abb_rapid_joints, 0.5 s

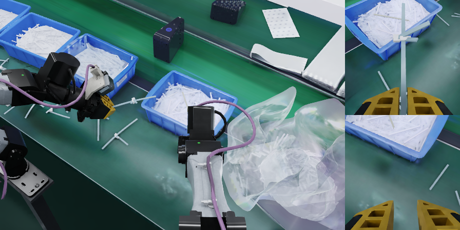R joints 36 78 53 -27 2 4, 292 -103 131, 51 33 -79, 52 -85 -2, 21. L joints -23 51 30 -17 14 8, 251 160 144, 61 -52 -59, -63 -78 4, 4. Camera -191 -387 932, 51 39 -77, 60 -80 0
T_ROB_R: MoveAbsJ [35.7,77.9,52.5,-26.9,1.7,4.4], vmax, fine, tool0;
T_ROB_R: g_MoveTo 20.8;
T_ROB_L: MoveAbsJ [-22.6,51.0,30.4,-17.1,14.4,7.7], vmax, fine, tool0;
T_ROB_L: g_MoveTo 3.7;

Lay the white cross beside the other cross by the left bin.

T_ROB_R: MoveAbsJ [36.7,90.7,52.1,-12.3,28.0,33.9], vmax, fine, tool0;
T_ROB_R: g_MoveTo 21.8;
T_ROB_L: MoveAbsJ [-30.4,61.5,23.4,1.8,-19.9,-24.3], vmax, fine, tool0;
T_ROB_L: g_MoveTo 0.0;
